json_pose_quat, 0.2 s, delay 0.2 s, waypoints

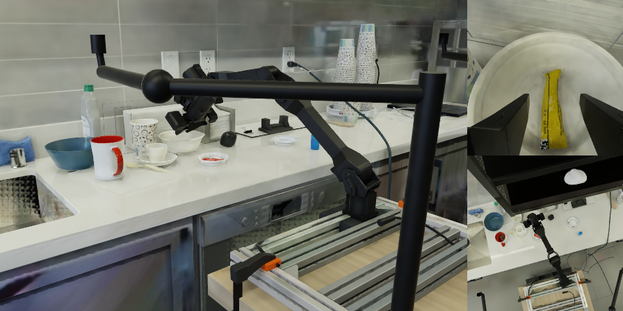R 622 129 70, 67 13 -73, 20 -98 0, 42. Camera -594 855 397, 76 -59 -28, -61 -79 0
{"arm": {"position": [0.622, 0.129, 0.070], "rotation": [0.036, -0.926, -0.094, -0.364], "gripper": 0.042}}

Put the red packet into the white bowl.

{"arm": {"position": [0.617, 0.127, 0.085], "rotation": [0.036, -0.926, -0.095, -0.363], "gripper": 0.046}}
